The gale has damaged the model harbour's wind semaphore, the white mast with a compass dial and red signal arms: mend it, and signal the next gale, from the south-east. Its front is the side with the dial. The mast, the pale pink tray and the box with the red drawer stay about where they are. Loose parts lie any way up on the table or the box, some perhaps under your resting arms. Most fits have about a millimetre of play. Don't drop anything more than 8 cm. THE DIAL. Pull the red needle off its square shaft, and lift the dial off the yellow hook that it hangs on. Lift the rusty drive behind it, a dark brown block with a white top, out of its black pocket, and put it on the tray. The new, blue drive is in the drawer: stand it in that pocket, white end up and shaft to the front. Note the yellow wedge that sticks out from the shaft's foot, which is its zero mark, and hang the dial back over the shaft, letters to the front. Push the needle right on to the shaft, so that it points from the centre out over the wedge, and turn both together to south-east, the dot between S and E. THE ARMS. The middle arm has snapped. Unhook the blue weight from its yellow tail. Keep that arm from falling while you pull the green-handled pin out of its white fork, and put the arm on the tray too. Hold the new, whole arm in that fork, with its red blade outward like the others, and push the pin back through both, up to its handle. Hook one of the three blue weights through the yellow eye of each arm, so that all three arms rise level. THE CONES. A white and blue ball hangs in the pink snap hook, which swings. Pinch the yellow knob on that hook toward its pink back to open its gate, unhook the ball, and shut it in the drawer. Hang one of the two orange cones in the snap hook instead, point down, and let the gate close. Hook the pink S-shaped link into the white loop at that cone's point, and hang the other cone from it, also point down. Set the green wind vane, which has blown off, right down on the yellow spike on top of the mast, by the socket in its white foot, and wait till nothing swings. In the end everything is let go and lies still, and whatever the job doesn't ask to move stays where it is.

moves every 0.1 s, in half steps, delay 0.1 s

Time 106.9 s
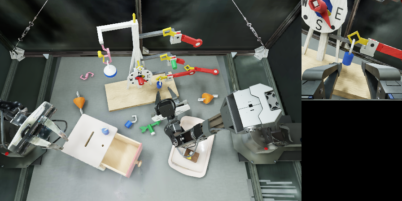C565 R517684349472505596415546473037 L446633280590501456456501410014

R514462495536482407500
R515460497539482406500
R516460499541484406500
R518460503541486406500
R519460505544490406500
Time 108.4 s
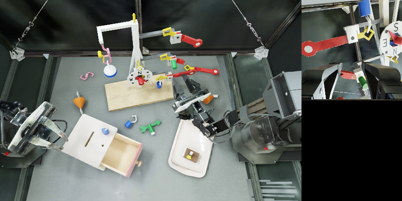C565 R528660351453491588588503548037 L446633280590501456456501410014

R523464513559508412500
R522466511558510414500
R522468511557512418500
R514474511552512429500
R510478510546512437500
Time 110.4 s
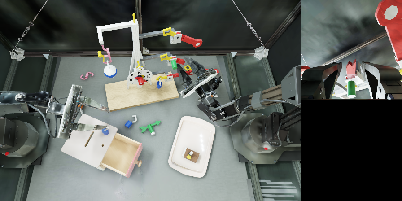C565 R530651361451482585553416513037 L477640304595532498489527404035

R493492500 L614508594556450522500
R493492502 L610506596557448524500
R494494501500500503469 L603504596560448523500
R497496500500500500469 L597498591563450523500
R499498502500500500482 L587492587573454523500
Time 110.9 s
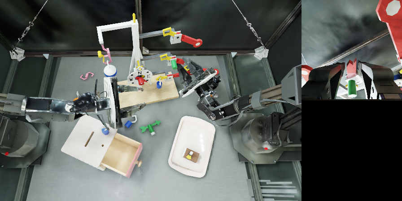C565 R529650361451482585554417513017 L502647325577541549513566426035

R500498500500500500491 L580488583581456526500
R500498500500500500491 L571482582585462530500
R500500500500500500491 L562476580589468532500
L548464566579474528500
L536452552571476522500
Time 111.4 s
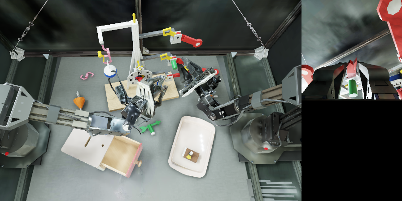C565 R529650361451482585554417513017 L518652342550516585503598480035

L519448535546486510500
L505450519523494500500
L498454509511498496500
L498454506509500494500
L498456506508500496500
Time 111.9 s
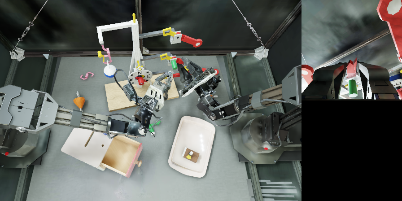C565 R529650361451482585554417513017 L520650346544504589498600497035

L496456505506500495500
L495460506505500494500
L495466504504498495500
L496478502
L497488500
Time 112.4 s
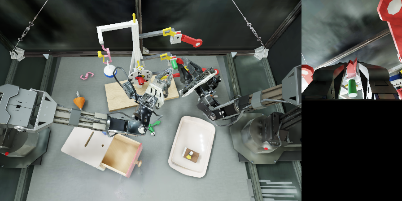C565 R529650361451482585554417513017 L520646347544500590499600500035

L500494500
hold
hold
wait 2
L511500518
L521500539
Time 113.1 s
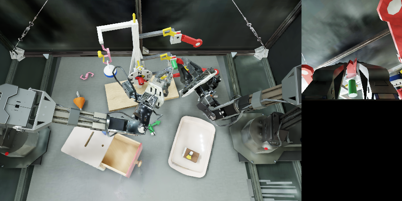C565 R529650361451482585554417513017 L520644347544500590500600500035

L522506544
L519518537
L513520520
L509520504
L508520499
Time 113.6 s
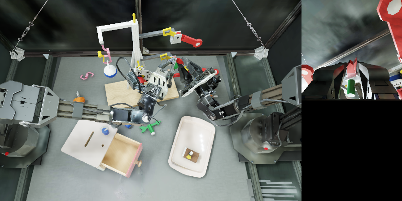C565 R529650361451482585554417513017 L522642354543500590501600500035

L507520498
L507522498
L507520498
L506514499500502503470
L503508500500502500470
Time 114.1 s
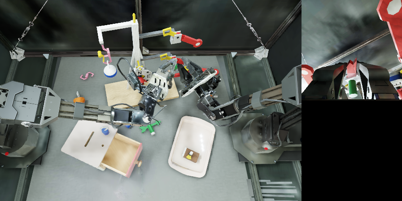C565 R529650361451482585554417513017 L523644354544500590500600500022

L500504500500500500484
L500502500500500500490
L500502500500500500490
L500504500500500500490
hold
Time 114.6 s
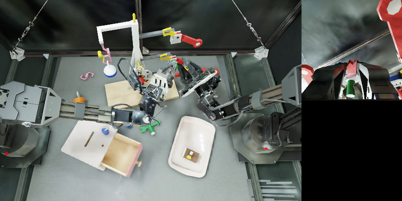C565 R529650361451482585554417513017 L523645354544500590500600500016

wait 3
L500502497
L502502494
L502502491
L500502490
L502502487
L504500485
L503500482
L505500481
L505500476
